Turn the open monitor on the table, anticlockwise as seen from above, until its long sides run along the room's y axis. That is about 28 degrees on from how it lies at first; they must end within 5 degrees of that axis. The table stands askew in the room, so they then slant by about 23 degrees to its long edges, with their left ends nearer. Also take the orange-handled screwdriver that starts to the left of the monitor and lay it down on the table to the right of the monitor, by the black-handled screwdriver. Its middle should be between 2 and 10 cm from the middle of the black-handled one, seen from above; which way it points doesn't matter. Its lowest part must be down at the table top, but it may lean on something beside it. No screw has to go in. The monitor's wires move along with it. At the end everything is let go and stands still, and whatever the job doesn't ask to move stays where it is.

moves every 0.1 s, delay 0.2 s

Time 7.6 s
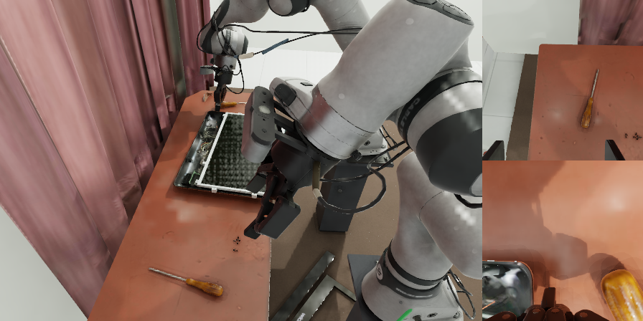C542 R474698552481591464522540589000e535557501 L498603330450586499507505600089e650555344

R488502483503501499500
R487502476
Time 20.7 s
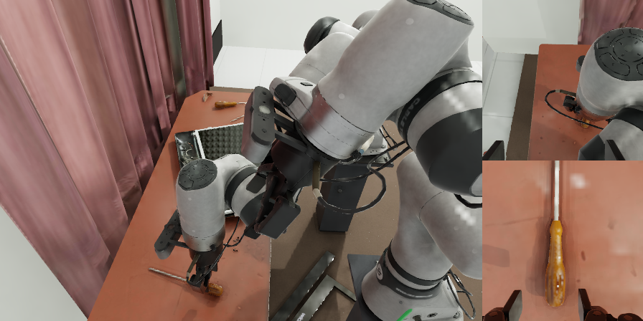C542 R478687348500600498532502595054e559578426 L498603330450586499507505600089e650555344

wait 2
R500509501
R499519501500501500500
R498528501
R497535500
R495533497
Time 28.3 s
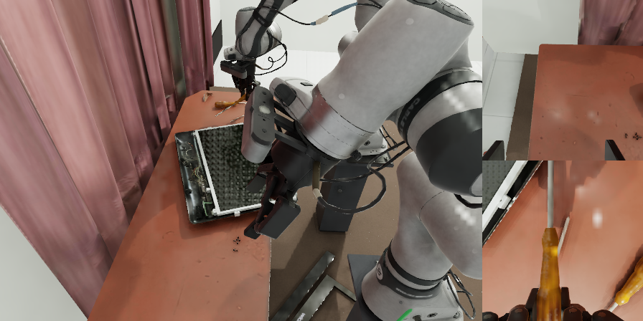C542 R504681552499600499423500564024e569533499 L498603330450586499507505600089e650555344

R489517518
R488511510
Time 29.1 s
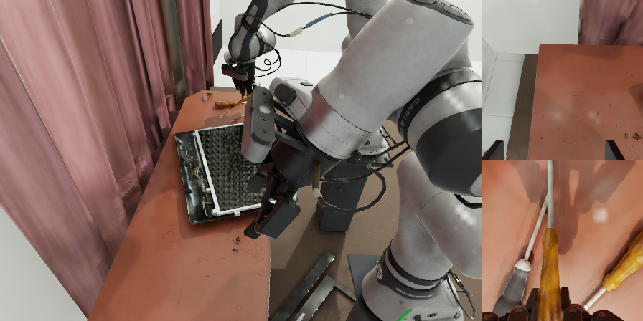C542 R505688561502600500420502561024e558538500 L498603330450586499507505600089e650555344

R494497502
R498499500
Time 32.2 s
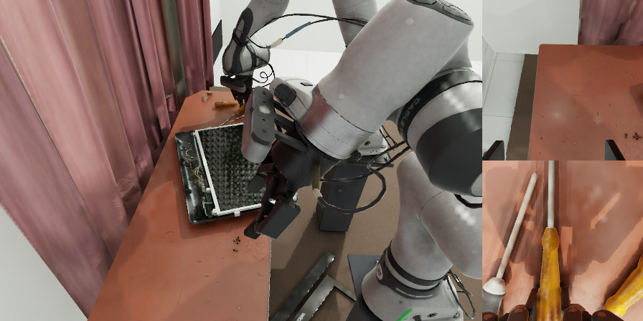C542 R502701562501600500420501560023e547546503 L498603330450586499507505600089e650555344

R502499499
R502499499
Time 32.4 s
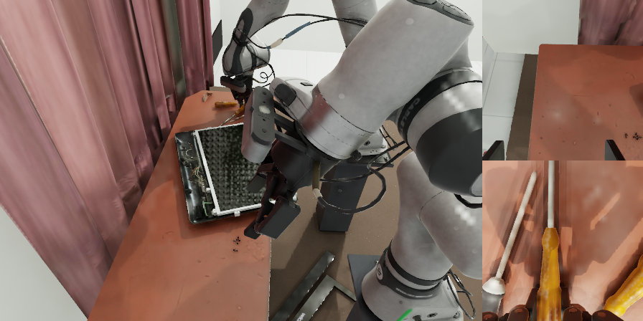C542 R503702562501600500420501560023e547546503 L498603330450586499507505600089e650555344

R502499499
R501499499
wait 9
R500499499500500500516
R500499499500500500516
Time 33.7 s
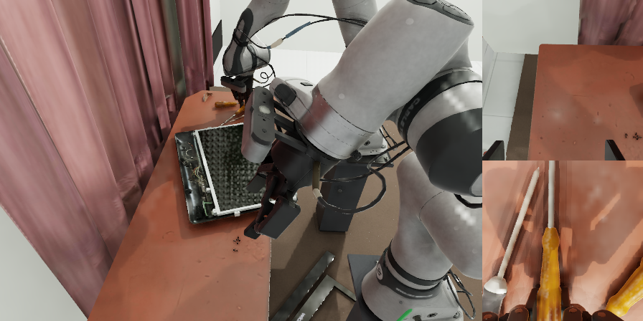C542 R503702562501600500420501560023e547546503 L498603330450586499507505600089e650555344

R501500499500500500516
R501500500500500500509
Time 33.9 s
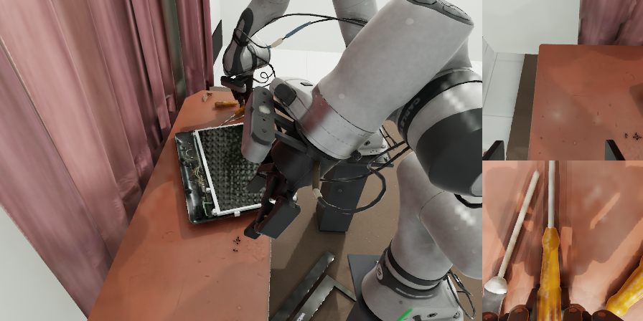C542 R503701562501600500420501560027e547546503 L498603330450586499507505600089e650555344

hold
hold
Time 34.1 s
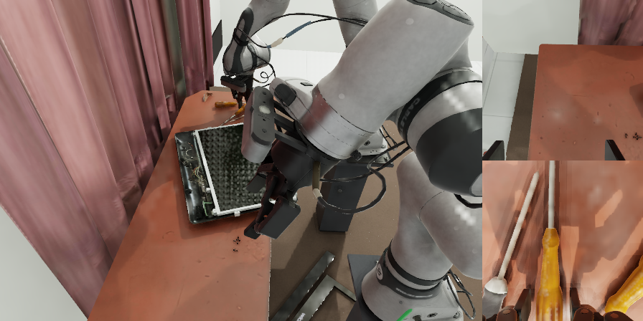C542 R503701562501600500420501561039e547546503 L498603330450586499507505600089e650555344

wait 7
R500498500
R500496500
R500492500
R500488500
R500483500
R502480499
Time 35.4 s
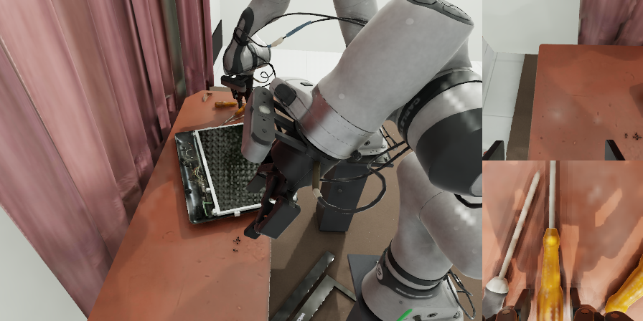C542 R503701562500600500420500560039e548545503 L498603330450586499507505600089e650555344

R503476497
R503473495
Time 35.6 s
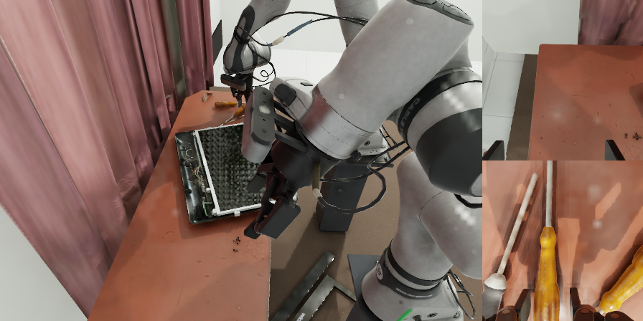C542 R502699563500600501420499560039e549545503 L498603330450586499507505600089e650555344

R503465494
R503459494498502498500
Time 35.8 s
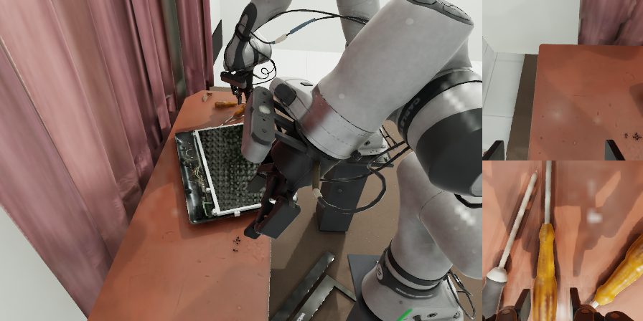C542 R502697564499600501420499559039e550543503 L498603330450586499507505600089e650555344

R503447493498502499500
R504439493498502499500
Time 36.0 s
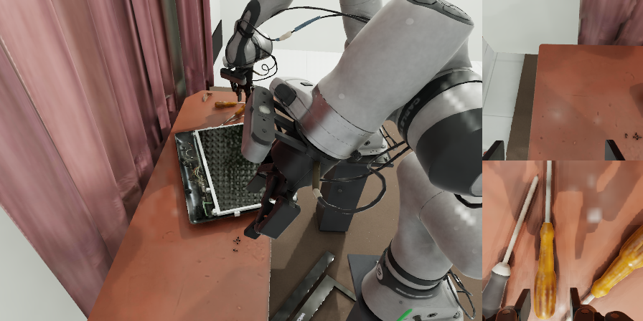C542 R502692564500600502419499559039e554541502 L498603330450586499507505600089e650555344

R504434492498503499500
R505432491498503499500
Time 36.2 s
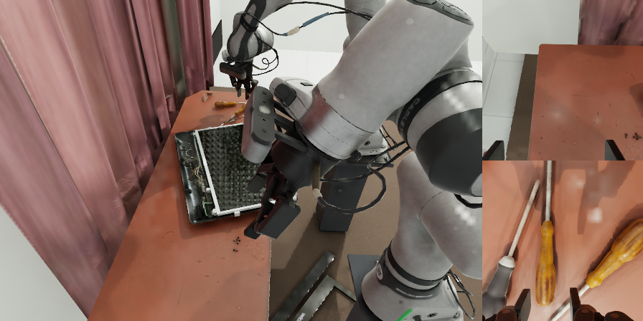C542 R502685564500600502419499559039e559537501 L498603330450586499507505600089e650555344

R505442490498503500500
R505452492498503500500
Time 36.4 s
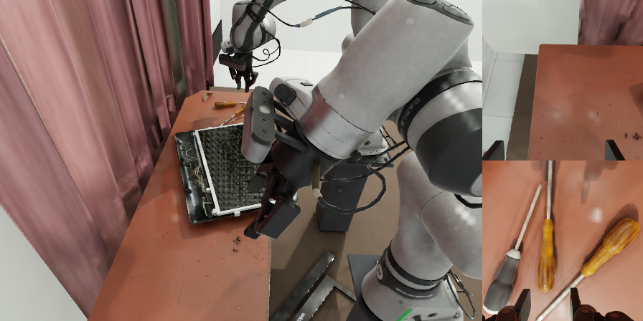C542 R501676564501600502419499559039e568534502 L498603330450586499507505600089e650555344

R506470493498503499500
R506484495499503498500
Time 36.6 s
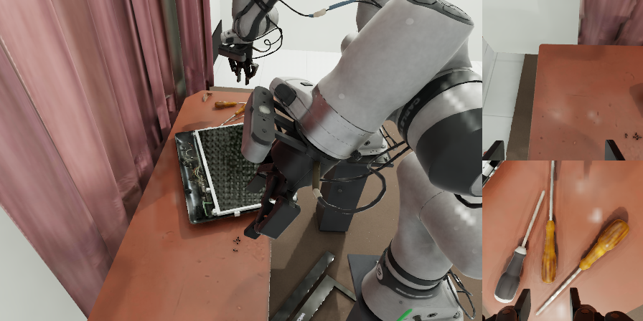C542 R501667564500600501419499559039e576531503 L498603330450586499507505600089e650555344

R506494497500502497500
R505499499501502497500
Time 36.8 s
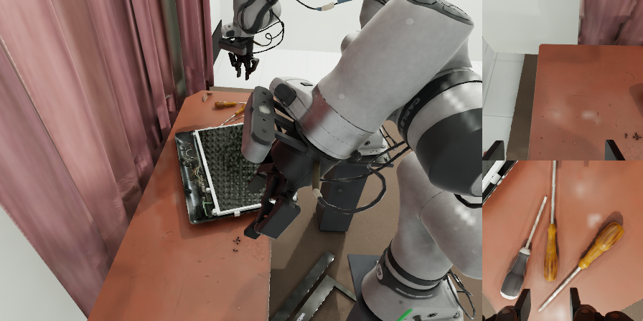C542 R501662563498600500419499559039e582530504 L498603330450586499507505600089e650555344

R505500500501502497500
R504499501501503497500
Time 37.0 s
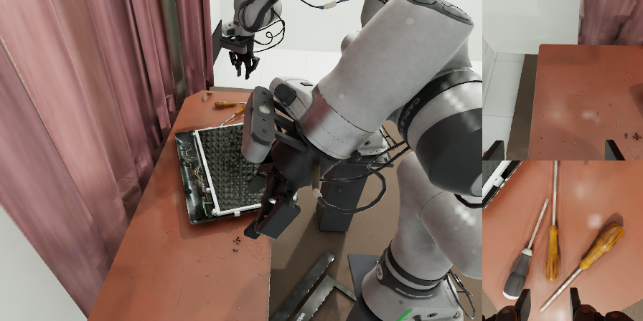C542 R501661562498600499419499559039e583529504 L498603330450586499507505600089e650555344

R503498501500502498500
R502498501
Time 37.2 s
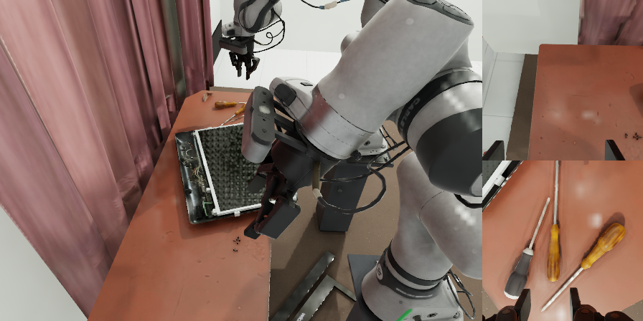C542 R502662562499600500420499559039e583529504 L498603330450586499507505600089e650555344

R500497502
R499497502
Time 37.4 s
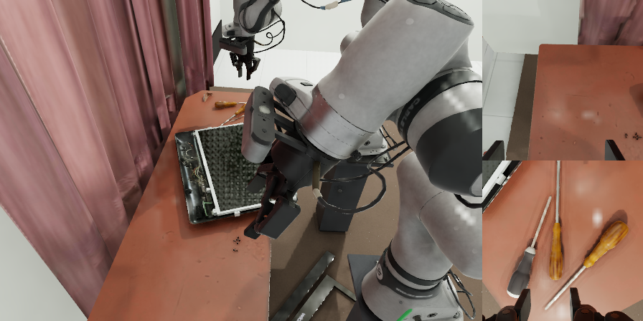C542 R503662562500600500420500560039e583529504 L498603330450586499507505600089e650555344

R498497501
R498498501
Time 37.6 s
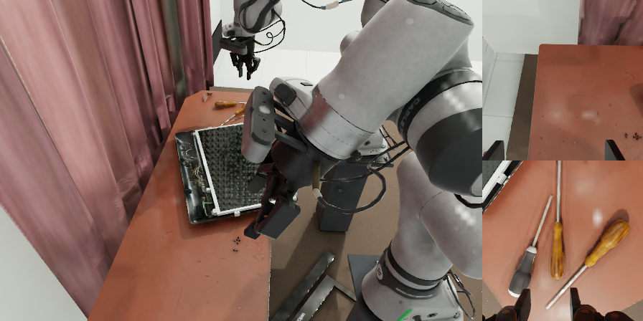C542 R503662562501600500420501561039e584529504 L498603330450586499507505600089e650555344

hold
hold
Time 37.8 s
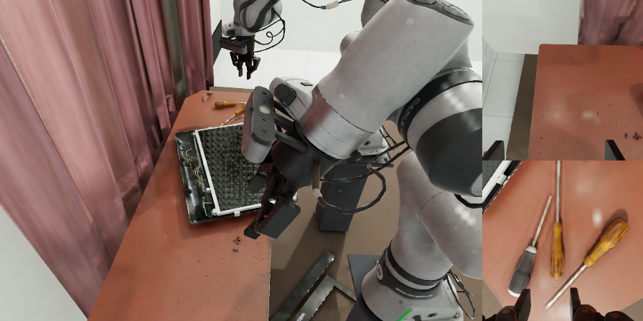C542 R503661562500600499420501561039e584529504 L498603330450586499507505600089e650555344

hold
hold
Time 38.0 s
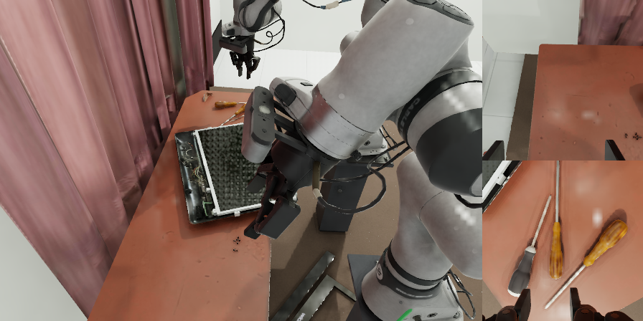C542 R503661562500600500420501561039e584529504 L498603330450586499507505600089e650555344

hold
hold
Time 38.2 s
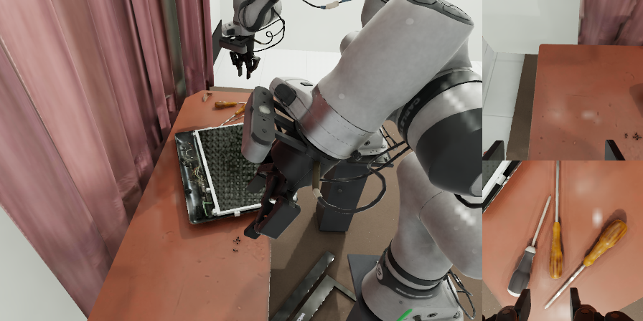C542 R503661562500600500420501561039e584529504 L498603330450586499507505600089e650555344

hold
hold
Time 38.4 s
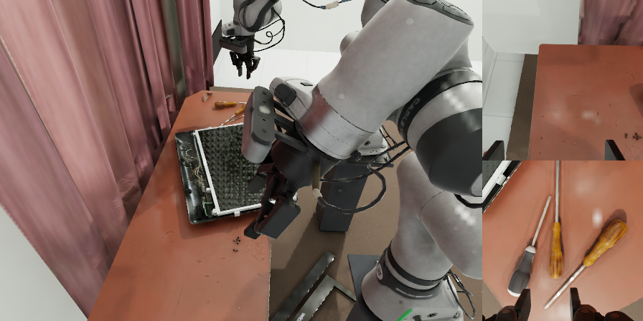C542 R503661562500600500420501561039e584529504 L498603330450586499507505600089e650555344

hold
hold
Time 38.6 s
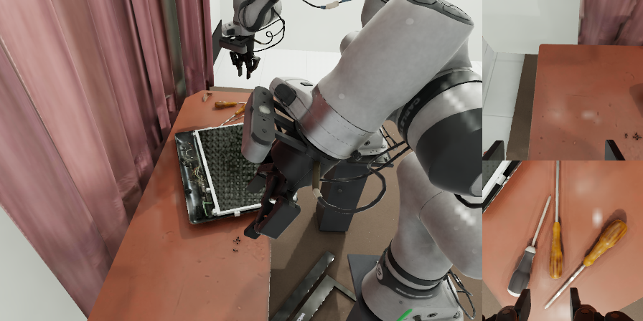C542 R503661562500600500420501561039e584529504 L498603330450586499507505600089e650555344

hold
hold
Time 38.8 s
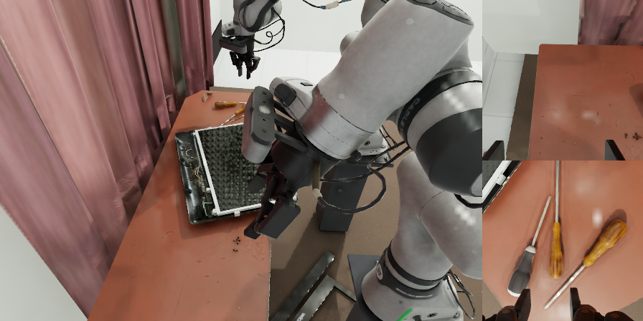C542 R503661562500600500420501561039e584529504 L498603330450586499507505600089e650555344

hold
hold
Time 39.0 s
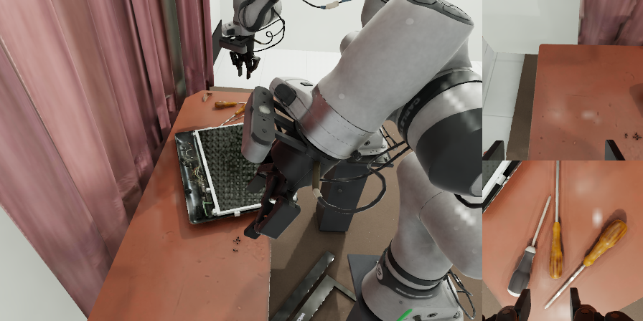C542 R503661562500600500420501561039e584529504 L498603330450586499507505600089e650555344

done
